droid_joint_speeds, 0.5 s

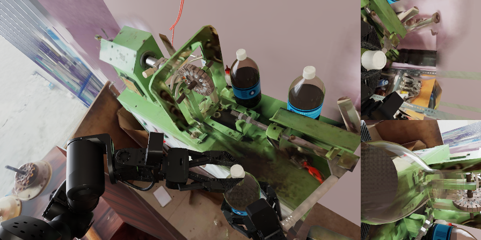R joints 11 -19 21 -136 3 46 32, 377 21 236, 51 73 -45, 82 -57 0, 86. L joints -12 32 -4 -154 51 74 -14, 367 -5 416, 44 -82 -37, -88 -48 -1, 29. Camera 210 -136 961, 34 49 -80, 49 -82 -30

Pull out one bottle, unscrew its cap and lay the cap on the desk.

[-0.01, 0.00, 0.00, 0.00, -0.01, 0.00, 0.00, 0.52, -0.01, -0.02, 0.00, 0.00, 0.01, 0.03, 0.01, 1.00]
